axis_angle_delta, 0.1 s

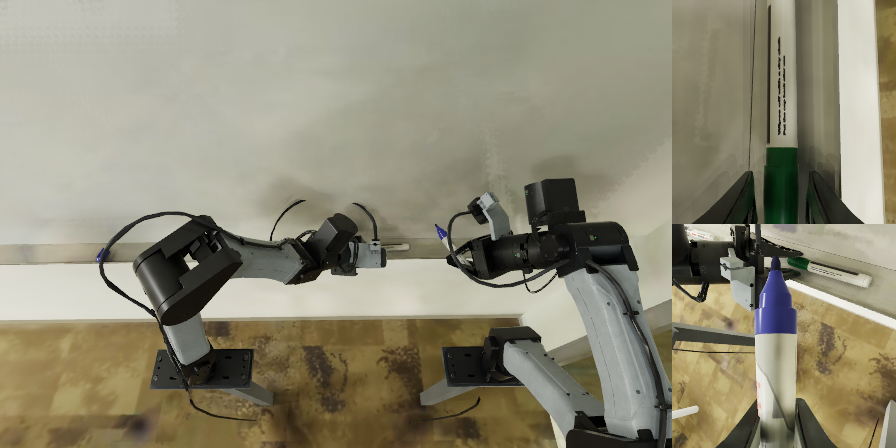R 153 -200 212, 26 62 -74, 42 -76 -49, 16. L 267 -40 22, 45 -56 -70, -85 -3 -52, 27. Camera -131 7 844, 49 2 -87, -1 -100 -2

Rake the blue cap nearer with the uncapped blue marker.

right rotation: -0.33 -0.17 -0.93 0.1; gripper: 0.0
left position: -1.3 0.7 2.2; rotation: 0.33 0.31 0.89 0.8; gripper: 2.6
